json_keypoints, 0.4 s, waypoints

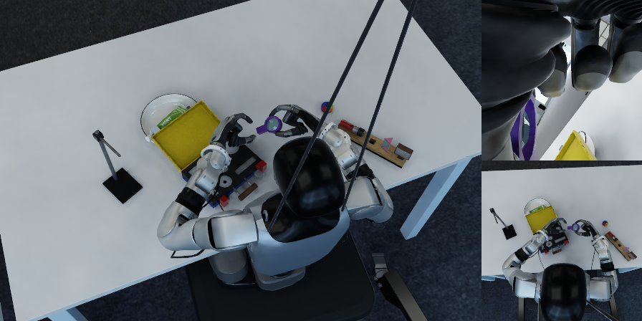R 311 -67 152, -1 100 -2, 97 1 26, 43, tips -38 67 132, -37 123 131, -32 75 77, -47 78 73, -57 80 60. L 316 0 151, -3 -96 -27, 98 -8 16, 34, tips 12 73 133, 10 121 131, 14 82 77, 29 84 75, 42 84 66. Camera -418 243 1305, 49 -14 -86, -28 -96 0
{"right": {"points": [311.5, -186.5, 154.4, 280.4, -66.9, 144.0, 341.1, -66.2, 160.2], "thumb": [-38.1, 66.9, 132.1], "index": [-36.7, 123.3, 130.5], "middle": [-32.5, 75.1, 77.3], "ring": [-47.2, 77.9, 73.0], "little": [-56.9, 80.5, 59.7]}, "left": {"points": [319.9, 115.4, 184.0, 342.5, -2.2, 155.8, 289.2, 2.2, 147.1], "thumb": [11.8, 72.9, 132.8], "index": [10.5, 120.7, 130.9], "middle": [13.9, 81.8, 76.6], "ring": [29.1, 83.9, 74.7], "little": [42.4, 84.4, 66.1]}}

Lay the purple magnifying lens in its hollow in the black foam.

{"right": {"points": [311.4, -185.2, 154.7, 300.6, -65.4, 150.5, 319.9, -65.1, 155.7], "thumb": [-38.0, 66.8, 132.2], "index": [-36.7, 123.0, 130.5]}, "left": {"points": [320.3, 111.1, 182.2, 342.1, -6.5, 154.0, 290.3, -2.3, 145.6], "thumb": [11.7, 72.5, 133.0], "index": [10.3, 121.4, 131.0], "little": [42.4, 84.4, 66.2]}}
